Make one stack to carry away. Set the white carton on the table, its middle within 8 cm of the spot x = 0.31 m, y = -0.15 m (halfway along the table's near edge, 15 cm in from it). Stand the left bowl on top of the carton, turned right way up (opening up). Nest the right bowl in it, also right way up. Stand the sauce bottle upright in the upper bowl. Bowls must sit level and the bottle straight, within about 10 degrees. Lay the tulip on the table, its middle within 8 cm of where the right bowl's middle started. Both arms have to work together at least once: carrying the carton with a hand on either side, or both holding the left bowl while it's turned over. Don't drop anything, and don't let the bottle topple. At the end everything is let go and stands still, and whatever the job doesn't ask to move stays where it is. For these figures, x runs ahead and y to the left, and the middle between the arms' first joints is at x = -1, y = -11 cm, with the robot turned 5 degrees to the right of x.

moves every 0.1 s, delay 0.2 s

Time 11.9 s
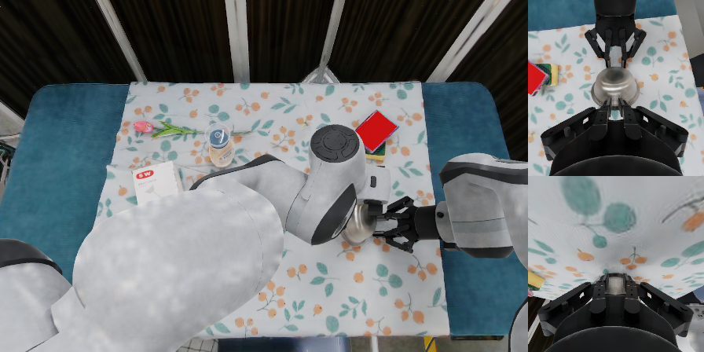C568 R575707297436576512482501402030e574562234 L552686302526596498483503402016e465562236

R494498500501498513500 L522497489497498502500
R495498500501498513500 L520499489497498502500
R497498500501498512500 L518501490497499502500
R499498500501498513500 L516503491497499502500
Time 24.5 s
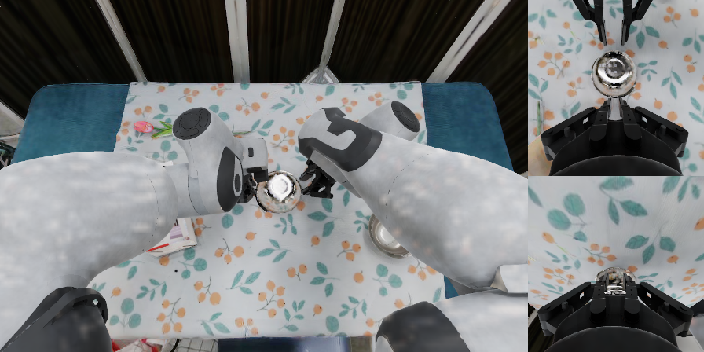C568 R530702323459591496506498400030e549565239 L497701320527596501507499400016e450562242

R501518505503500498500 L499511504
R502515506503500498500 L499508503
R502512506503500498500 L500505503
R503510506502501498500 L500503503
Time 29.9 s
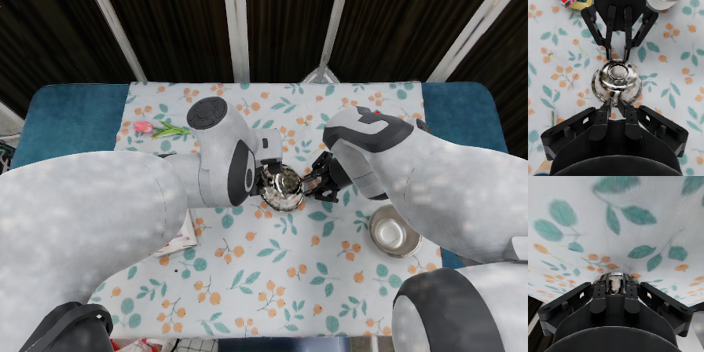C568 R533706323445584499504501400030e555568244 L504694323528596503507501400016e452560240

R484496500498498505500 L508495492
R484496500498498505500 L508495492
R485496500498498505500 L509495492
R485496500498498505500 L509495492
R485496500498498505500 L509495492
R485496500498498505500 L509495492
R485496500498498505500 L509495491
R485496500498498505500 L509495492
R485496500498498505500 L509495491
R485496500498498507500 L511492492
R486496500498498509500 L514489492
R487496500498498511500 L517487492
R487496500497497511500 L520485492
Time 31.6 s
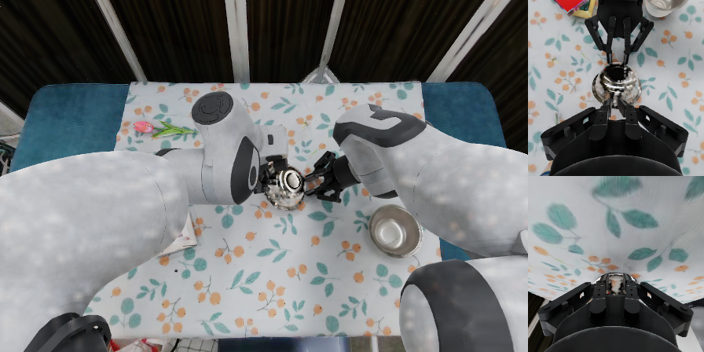C568 R534706324439579499504501400030e558570245 L507690324528596503507501400016e452560238

R487497500498497513500 L523490492497500503500
R487497500498497513500 L523492492497500503500
R488497500498497513500 L524494492497500502500
R488498500498497513500 L523496492497500502500
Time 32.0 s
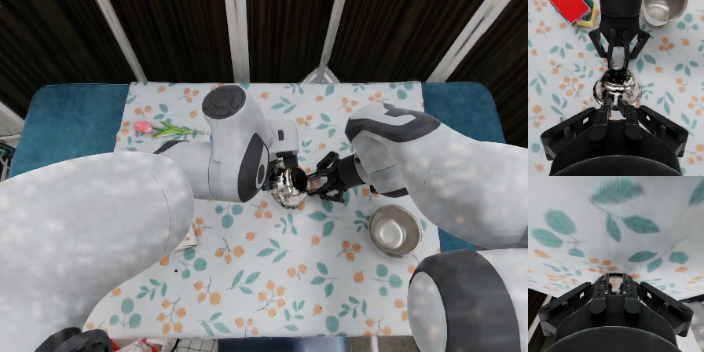C568 R535706324433575499503501400030e560571247 L512686324527596504507502400016e453559237

R489498500498496513500 L521498491497500503500
R490498500498496513500 L519500490496500503500
R492497500498497513500 L517501490496500504500
R493497500498497514500 L518502491496500503500
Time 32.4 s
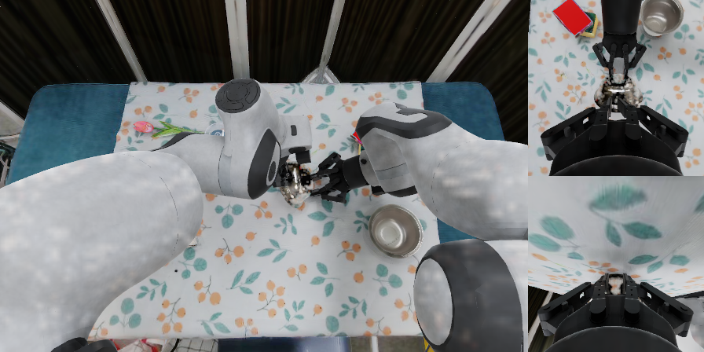C568 R535707324428569498504501400030e563574249 L517683325527596504507502400016e454559236

R495497501498497514500 L517503491497499503500
R496497501498498515500 L516505492497499503500
R497496502498498514500 L513507493497499504500
R498496502499498513500 L511508493496500504500
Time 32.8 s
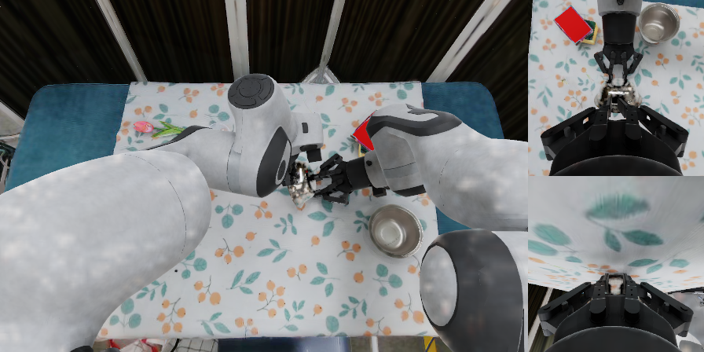C568 R536708323421561497505500400030e567577251 L523680324527596504507503400016e456559236

R499495503499498510500 L509510494496500504500
R501494504499498507500 L507511495496499504500
R501494504499499506500 L506510496496499504500
R501494504500499506500 L507509495496499504500
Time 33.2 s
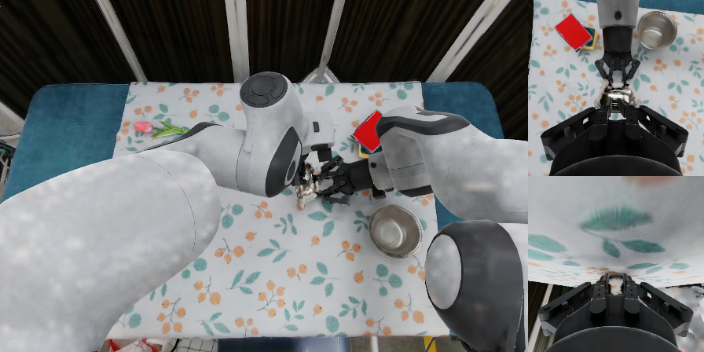C568 R536708323417556496505500400030e569579253 L527678324527596504507502400016e457559236

R502494504500499507500 L507508495497499504500
R503494504500499507500 L507508495497500504500
R503494503500499507500 L505508496497500504500
R503495503500499506500 L504507497497499504500
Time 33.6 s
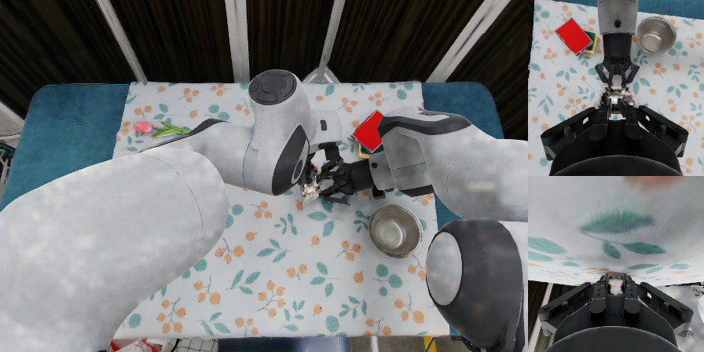C568 R536708323416554496505500400030e570580254 L530678324527596503506502400016e458560236

R503495503500499505510 L503507498497499504500
R504495502500499504510 L502507499497499504500
R504496502500499503514 L502507499498499504500
R505497502499499503506 L501506500498499504500
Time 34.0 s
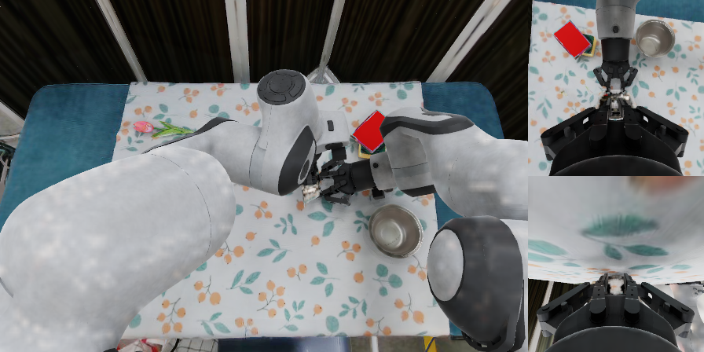C568 R536708324415552496505500400040e571581254 L533678324527596503506501400016e459561237

R504498501499499502511 L501506499498499504500
R503499500499499501506 L500506499498499504500
R502500499499499500510 L500506498497499504500
R501500499499499500506 L500506499497499504500
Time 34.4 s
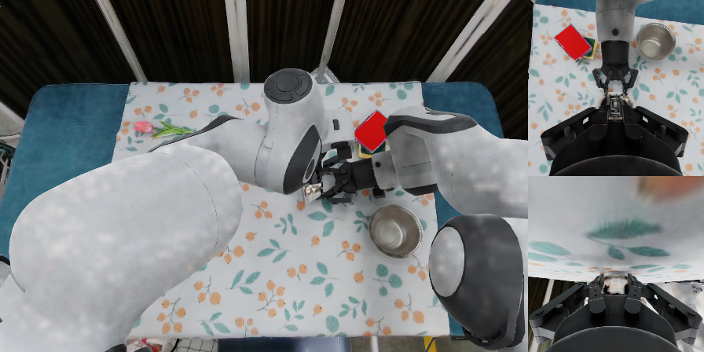C568 R536707324413550496505501400052e572582255 L535678324528596503506501400016e460562237

R502501499499499499510 L501505499498499503500
R502502498499500499506 L502504501
R502503498499500499511 L503502501498499502500
R502504497499500498506 L504500502
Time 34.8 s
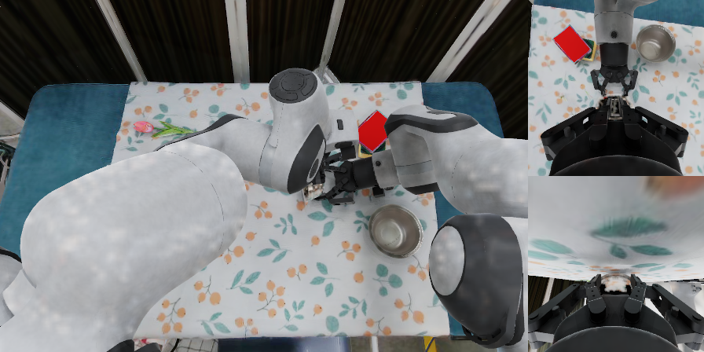C568 R536707325413549495506501400063e572582255 L537679324528596502506501400016e461562238

R503505497499500497509 L503491502499499498500
R503505497499500497500 L503484501499499495500
R504504498499500495506 L496472499499499493500
R504504499500500493500 L488462499500500493500
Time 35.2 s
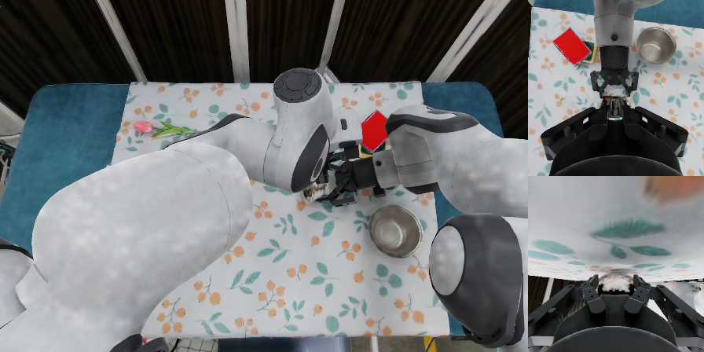C568 R537707325413549495506501400074e572582255 L539678325529596502507500400016e461563239

R504503499500501489500 L474456497500500496500
R503502500501501484500 L462455492
R501500500501501484500 L460462487499501502500
R500498498501501482505 L454469483498501504500
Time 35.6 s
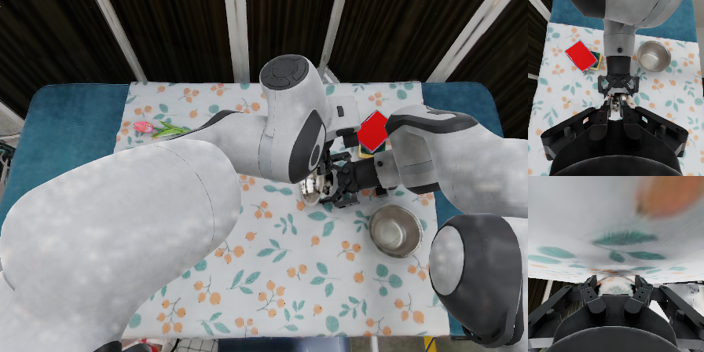C568 R539709325416554495507500400076e571582254 L538669328536593503508501400016e458560236

R500497496501501481505 L449475481498501505500
R502498494501501481500 L446480481498501506500
R503498493501502481500 L440482482498501507500
R503498493501502480500 L437483482499501507500
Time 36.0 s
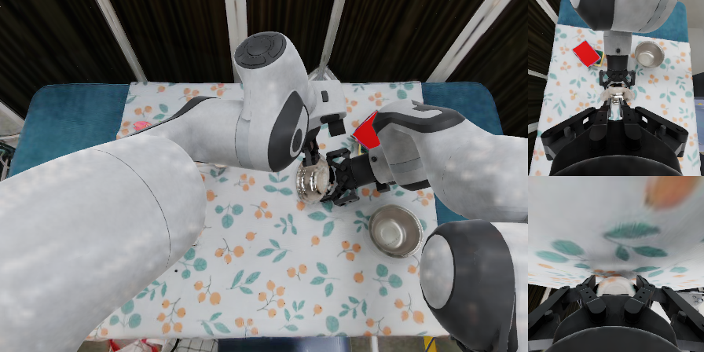C568 R539709326425566494508500400081e566578252 L528661327535594503508500400016e453556231

R504498493501502480500 L437483482499501508500
R505497494502502479500 L436485481499501508500
R506496494502502479500 L436486480499501508500
R508496494502502479500 L438487480499501508500
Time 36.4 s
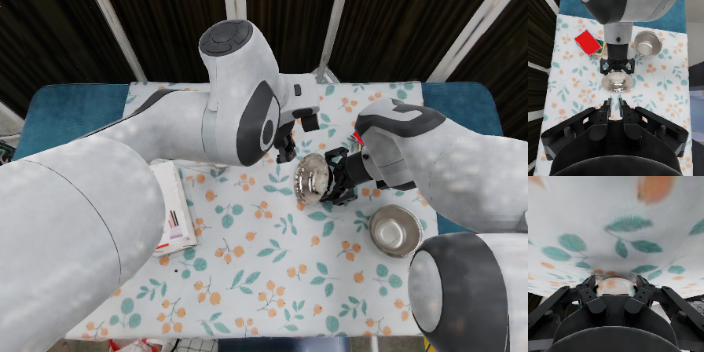C568 R539709326437577495508499400081e561574249 L514657327530595502508500400016e448553225

R511496494502502478500 L437490480499501508500
R514497495503502478500 L437492480498502508500
R513497495503502479500 L442495481498502507500
R518497496503502477500 L441496481498501507500
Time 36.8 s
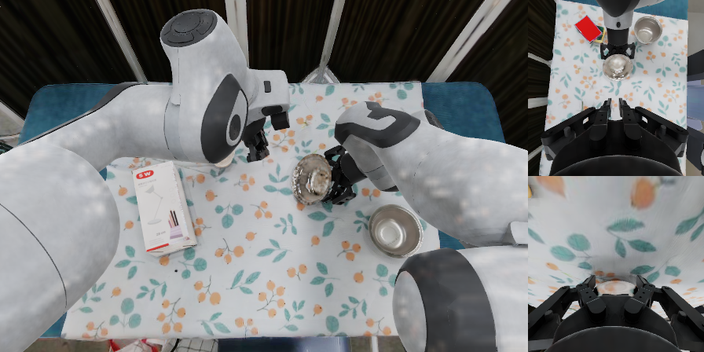C568 R542709326453588495508499400081e556571247 L500654325525597502508500400016e444550220

R522497496504502475500 L442497481499501508500
R518496496504502481500 L454498481499501507500
R521496497504502480500 L460497481498501506500
R526497497504502480500 L465497481498501505500
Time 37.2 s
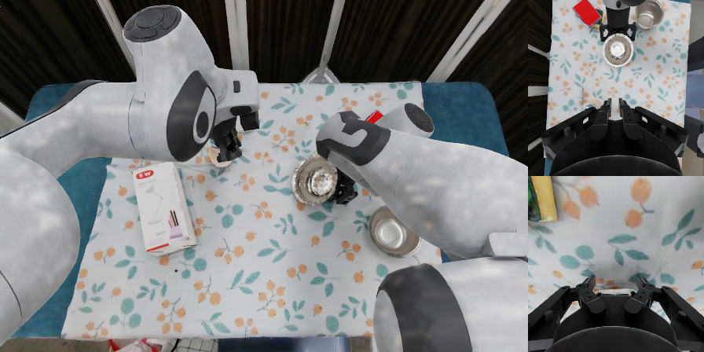C568 R548710326472596496508498400081e551569244 L486654325520598502508501400016e442549217

R525497498504502482500 L469497482498501505500
R522497498504502486500 L474498483499501505500
R518497499504501489500 L478498484499501504500
R517497499504501491500 L482497484499501504500
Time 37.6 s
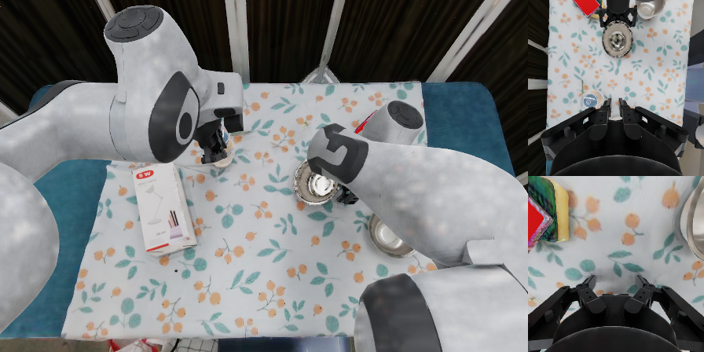C568 R555710326488599497507497400081e547569243 L481654324518598502508500400016e441549215

R514497500504501493500 L483497485498501504500
R512498500504501494500 L483497486498501503500
R510498500503501494500 L483497486498500503500
R509499500503501494500 L483497486499500503500
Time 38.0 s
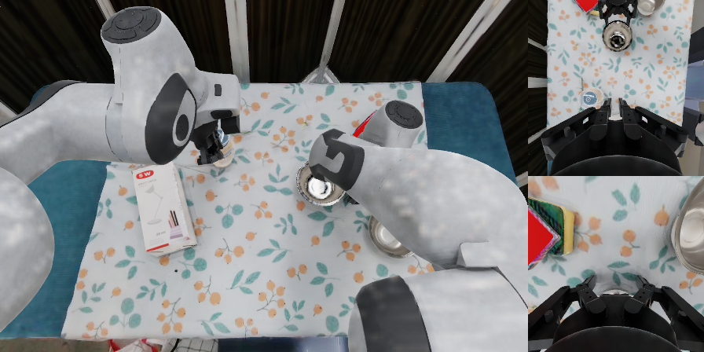C568 R560709326494600497507498400081e546569243 L480654324517599502507500400016e441548215

R508499500503501495500 L484497486499500503500
R506500500504501495500 L484497486499500503500
R504500500504501496500 L485497486499500503500
R502500500504501497500 L485497486498500503500
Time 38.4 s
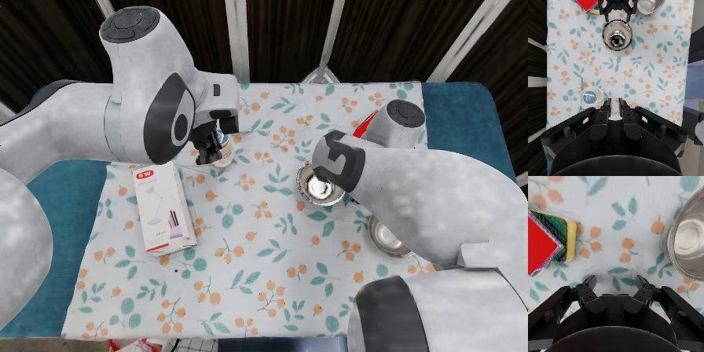C568 R563709326497600497507497400081e546569242 L479654324517599502507500400016e440548214

R500500500503501497500 L487497487499500503500
R499500500503501497500 L491497491
R499500500503501497500 L496498495
R499500500503501497500 L500500498
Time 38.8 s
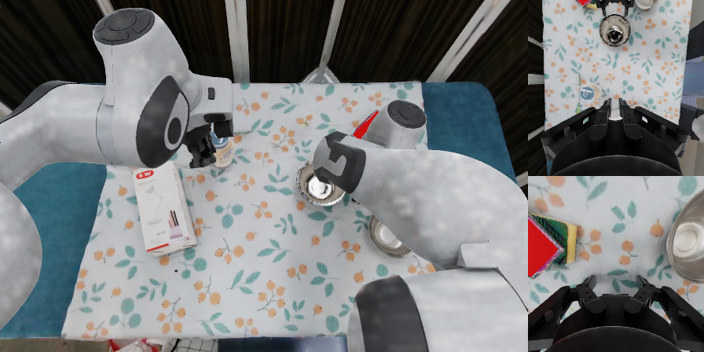C568 R563709326498600497507498400081e546569242 L476653321514599501507500400016e440548212

R499500500503500498500
R499500499 L502502502
L502502502
L502502502
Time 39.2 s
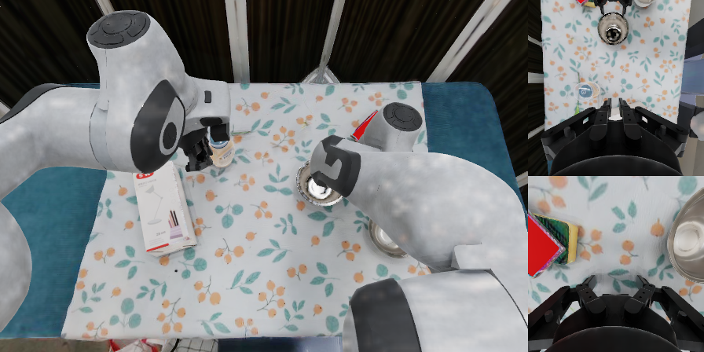C568 R563709326500600500507500400081e545568242 L475653320514599501507500400016e439548211

R501498500 L502502502
R500498500 L502502502
R499498500 L502502502
R499498500 L502502502
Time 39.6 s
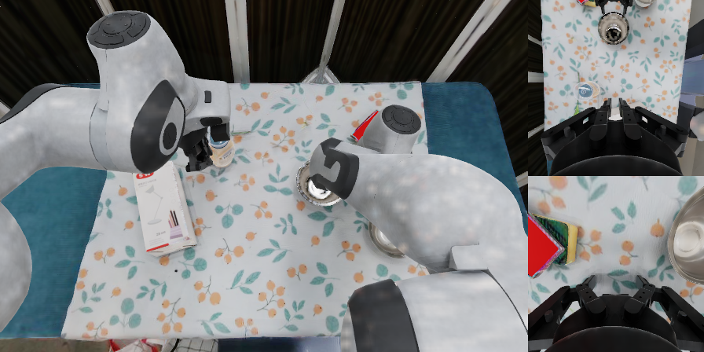C568 R564709326501600500506500400081e545568242 L475653320514599501507500400016e439548211

L502501502
L502501503
L501500503
L501500503
L501499503
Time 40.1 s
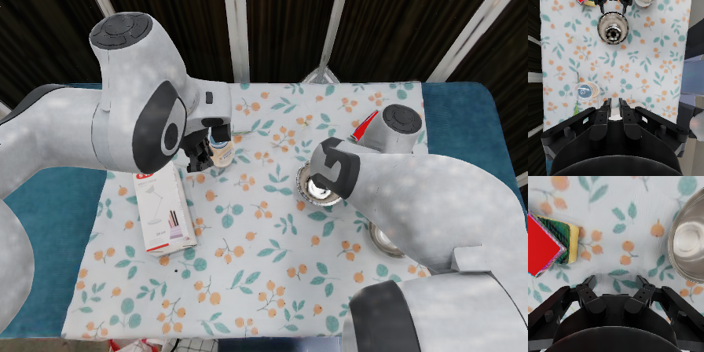C568 R563709326500600501506501400081e545568242 L475654319513599500507499400016e439548211

L501499503
L501499503
L501499503
L501500502
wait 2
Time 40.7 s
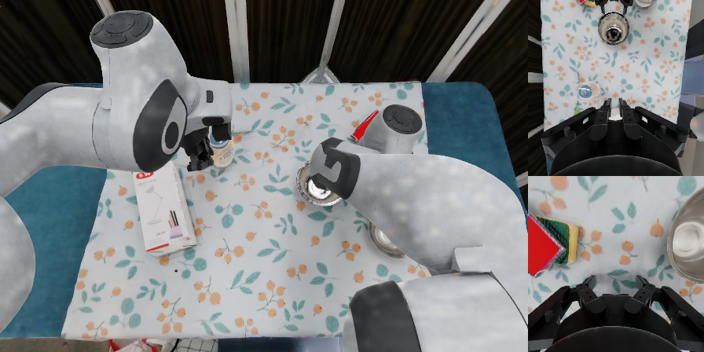C568 R563709326500600501506501400081e545568242 L475653320514599501507500400016e439548211

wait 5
R501493500 L498501501500502500500
R502485500 L496502502500503500500
R503462500 L490506504500508500507
R505442499499501500500 L485510506500513500507
R480439486498511502500 L476516510500520500508
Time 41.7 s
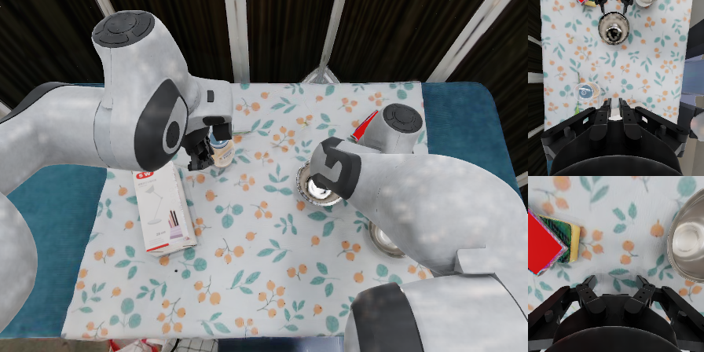C568 R563706326500600501508501400081e546566239 L475654320513599500506500400018e439548212

R452444474497520504500 L469521513500525500500
R423460461496527506488 L464524516500529500506
R409474452495530506488 L462526518500531500500
R406483449494532505477 L462527519500532500500
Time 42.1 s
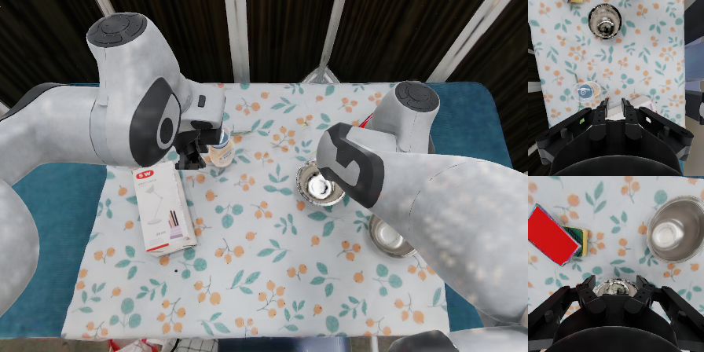C568 R555689324497600499494499400078e548559229 L469659322512599498485500401026e439549216

R409486449494533505487 L462527519501533500500
R412485451494533505475 L462527519501534499500
R413484453494534506485 L462527519500534499500
R413483455495534506474 L462527519500534500500
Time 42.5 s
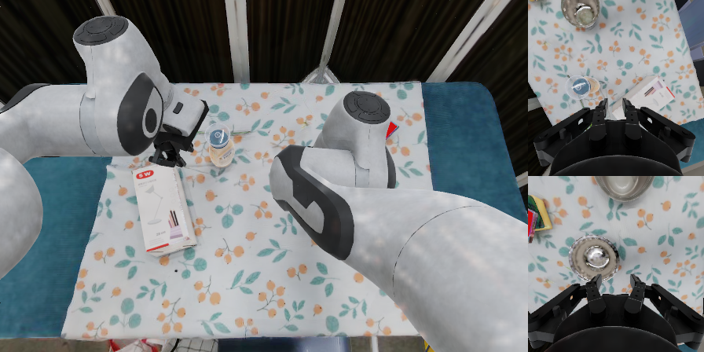C568 R522684308490599496461492408051e547553217 L457667328510599494452500412030e439551225

R411483455495535507482 L462526519500534500500
R410486456495535507490 L463526519501533500500
R409490457496536507500 L464525519501533499500
R410497459496535507500 L466523517500530499500
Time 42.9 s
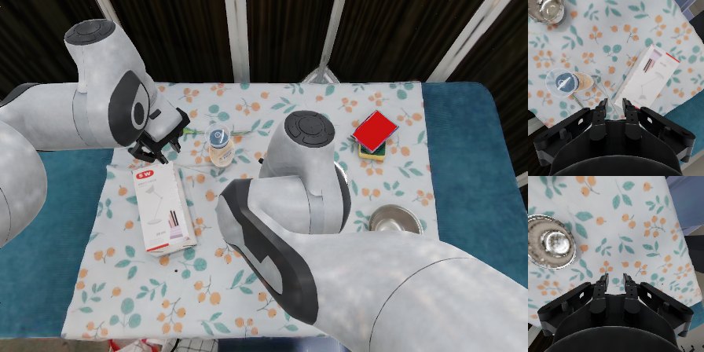C568 R495679295483598495435484426029e546551210 L446675332507599492427500432030e438555233

R411504460496535507500 L468521516500528500500
R420512465496532506500 L473518514500524500500
R427518470496530505500 L476515513500522500500
R441523479497525504500 L480512510500518499500
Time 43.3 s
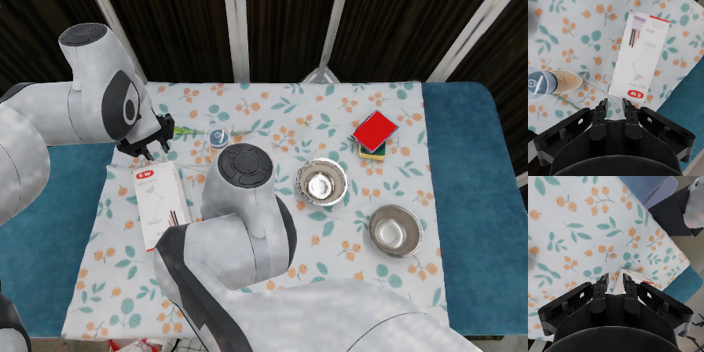C568 R471677283475597497418477447029e542551207 L439681336505599490413499450030e437558239

R450525486498522503500 L483509509501515499500
R463522495499517502500 L486506507501511499500
R471518500499513502500 L489504505500509499500
R480513504500509501500 L492502503500506499500
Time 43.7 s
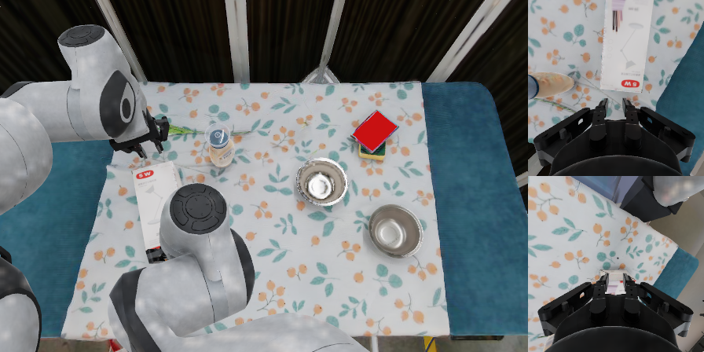C568 R456682275472596499410473466029e536552207 L434685338503599490407499464030e436560242

R486509506500507501500 L494501502500505499500
R490507507500505501500 L495500501500504499500
R491506506500504501500 L495499501500503499500
R491507506500504501500 L495499500
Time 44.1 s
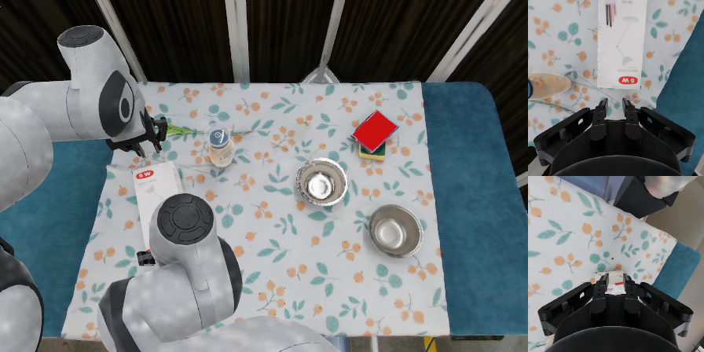C568 R454683275471596500409473469029e534553208 L434685339503599490406499466030e435561243

R492507506501504501500 L495499500
R492507505501503500500 L496500500
R494506503 L498500500
R497504502
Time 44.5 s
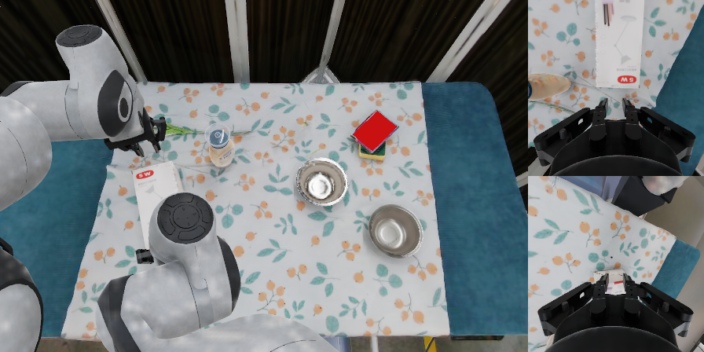C568 R453684276470596501408472472029e533554208 L433685339503599490405499468030e435561243

R499501502
R501499501 L502500500
R502497500 L502500500
R502497499
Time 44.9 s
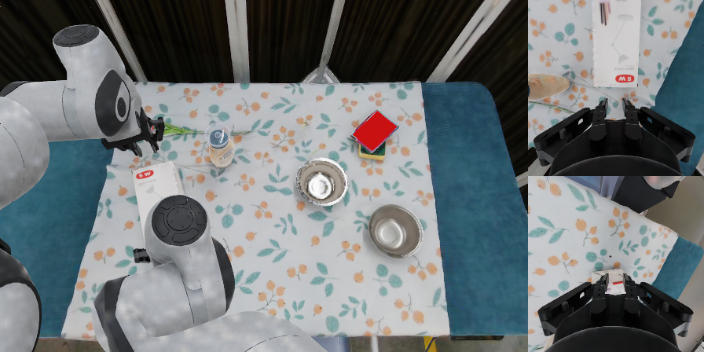C568 R451685276471596501408472472029e531555209 L432685339503599490405500469030e435561243

R501498498
R501498498
R501498498
R501498498
R501498498
R502498498
R503509499 L501510497
R504518499500499500500 L500519495500499500500
R504524499 L500525494
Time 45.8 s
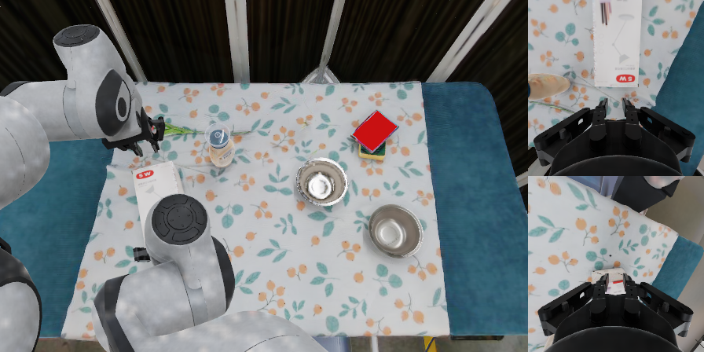C568 R451685276471596502408472473029e530555209 L432685339503599490405500468030e435561244

R503523500 L500521495
R502524502501497500500 L500520495501498500500
R502522503501496500500 L500516495
R502521504501496500500 L499514496
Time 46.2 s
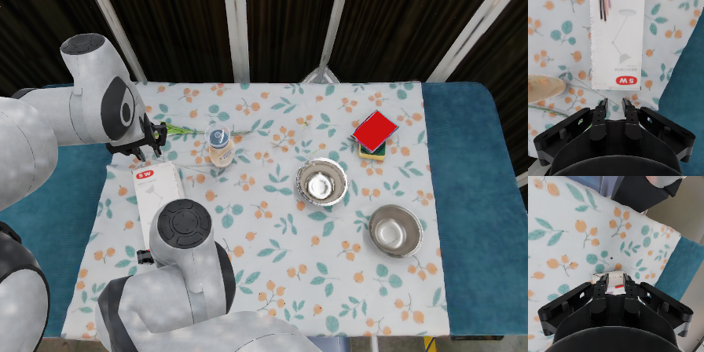C568 R452690275471596501408472473029e528556210 L432692338504599488405499468030e435563246

R502519505501497500500 L499513496
R501518505 L500512496
R500517505 L500512495
R500517505500497500500 L500512495
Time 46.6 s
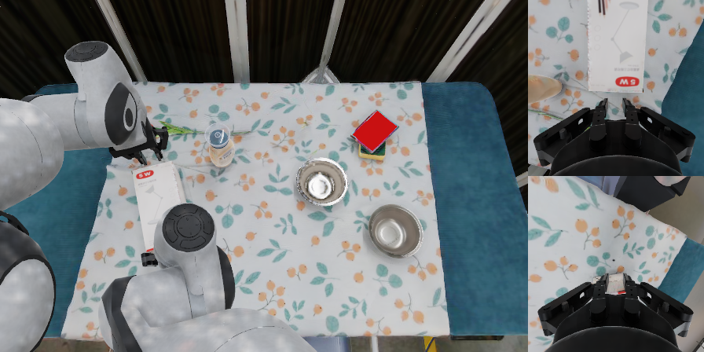C568 R453693275471596501408472473029e527557212 L432695337504599487406499467030e435564248

R499516505500497500500 L500511495
R499513506501497500500 L500508496
R497510507 L500505497
R497508506 L500503497
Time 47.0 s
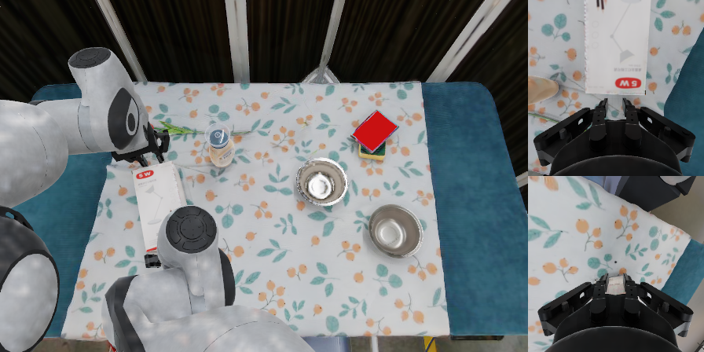C568 R454696275471596501408473472029e526558212 L432698337504599487406499467030e435565249

R497507506 L500501497
R497507506 L500501497
R497507506 L500499496
R498507505 L500498497
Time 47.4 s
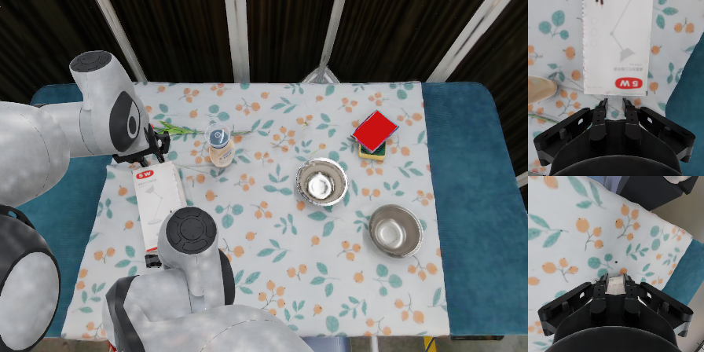C568 R454696275471596501408473471029e525559213 L432699337504599489406500467030e435565249

R498505504 L500496498
R499503502 L500495498
L500495499
L500497499
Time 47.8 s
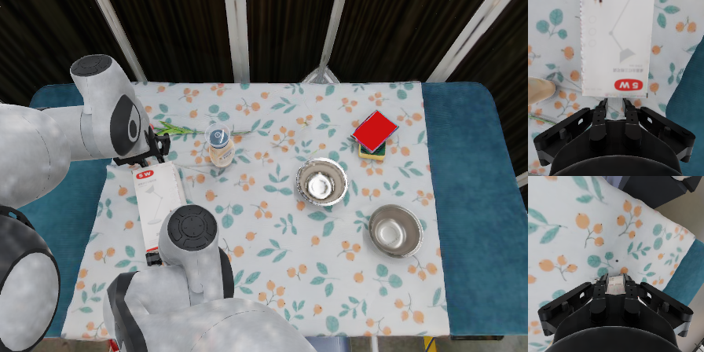C568 R453698276471596501409473470029e524559215 L432699336504599490406500467030e435565249

R500498499
R500498499
R501498499
R501498499
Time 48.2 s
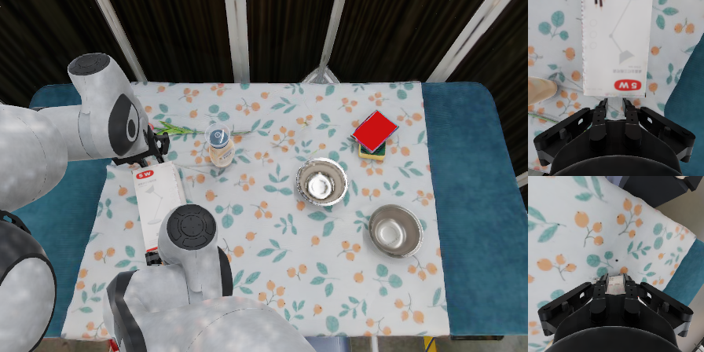C568 R453698277471596501409473470029e524560215 L432698336504599490406500467030e435564248

R501498499
R501498499
R501498499
R501498499
R499498503 L502501496
R498498508 L503501492
R497499511 L504500489
R497500513 L504499487
R497501513 L504498488
R497503512 L503497489
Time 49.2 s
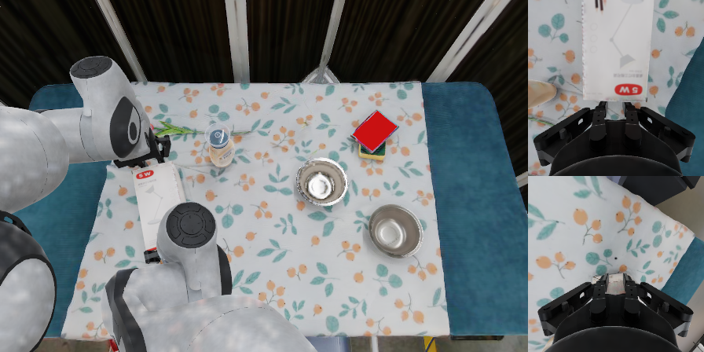C568 R452697278470595502409472470029e524560215 L433699334504599488406500466030e435564248

R498505509 L503497491
R498505509 L503497491
R498504509 L503496491
R498503509 L503496491
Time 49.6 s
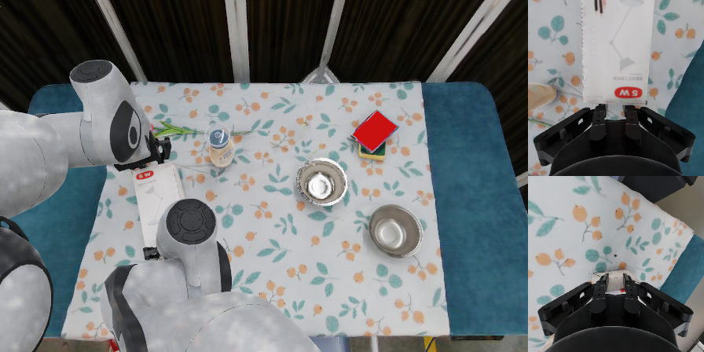C568 R452696279470595502409472470029e524560215 L433699333504599490406500466030e435563247

R498500509 L503493491
R498498509 L503491491
R498493509 L503488491
R498489508 L503485491
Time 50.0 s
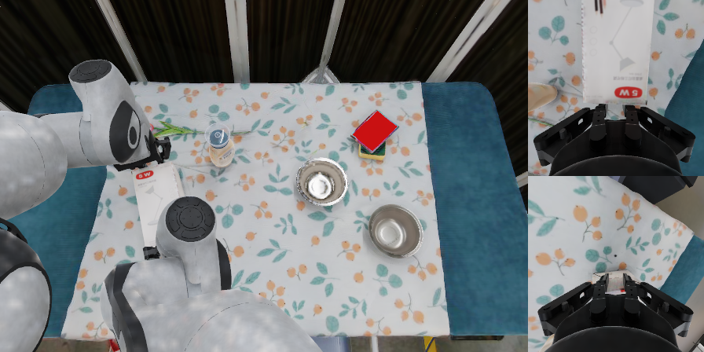C568 R452696279470595501409472469029e524560215 L433698333504599490406500466030e435563246

R498483507 L503481490
R498478506 L503479488
R498474504 L503477487497499500500
R498470503 L503476485496499500500
